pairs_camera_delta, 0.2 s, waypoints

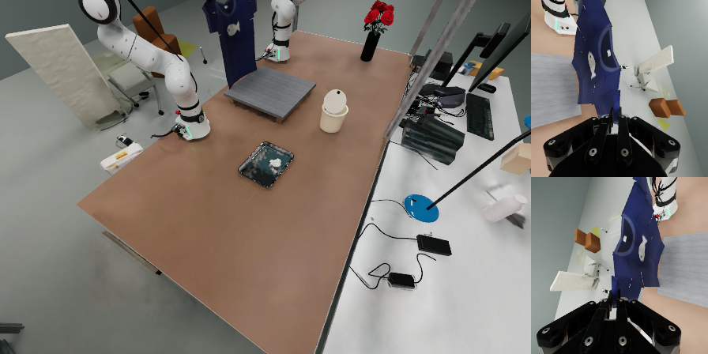R -270 -855 1010, -34 1 94, 79 55 28, 11. L -65 -1103 1199, -64 35 69, -55 -83 -9, 12. Camera 862, -2 -59 -81

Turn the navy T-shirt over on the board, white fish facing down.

R: position x=-21 y=-13 z=+3 rotation rx=+1.4 ry=-0.5 rz=+0.7 grip=-11 | L: position x=-7 y=-23 z=-1 rotation rx=-0.4 ry=-0.8 rz=+1.2 grip=-11
